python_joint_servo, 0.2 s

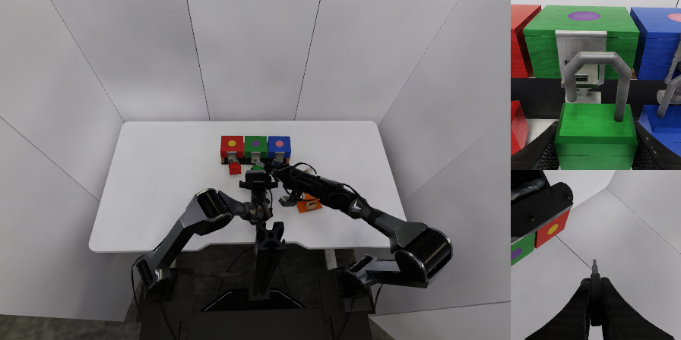R joints 30 78 -40 -56 -21 -83, 300 -34 259, 58 73 -35, -32 61 72, 7. L joints -59 132 -67 -70 -61 29, 397 -9 63, 94 -2 -33, -2 -100 1, 48. Camera -140 27 1003, 50 -2 -86, -1 -100 2
right.servo_j([0.524, 1.368, -0.701, -0.982, -0.366, -1.442])
right.gripper.move(0.007)
left.servo_j([-1.029, 2.307, -1.172, -1.219, -1.060, 0.506])
left.gripper.move(0.048)

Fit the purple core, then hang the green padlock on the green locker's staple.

right.gripper.move(0.000)
left.servo_j([-0.999, 2.321, -1.218, -1.211, -1.035, 0.532])
left.gripper.move(0.005)
